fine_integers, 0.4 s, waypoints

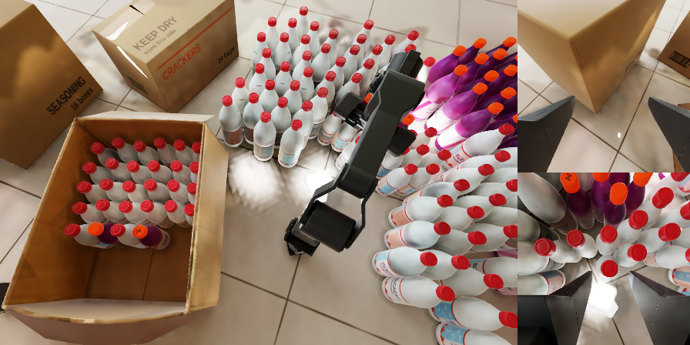R 221 -612 215, 21 -31 -93, -82 -58 0, 43. L 348 397 287, 76 0 -64, 0 -100 -1, 86. Camera -72 -260 757, 39 -8 -92, -18 -98 1
22074,-61202,21459,25936,-13426,5000,4319,34844,39744,28700,-28443,30,-13217,8585

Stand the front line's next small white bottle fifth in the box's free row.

22559,-61849,16413,25317,-14330,4813,4358,34848,39744,28725,-28450,31,-13216,8600
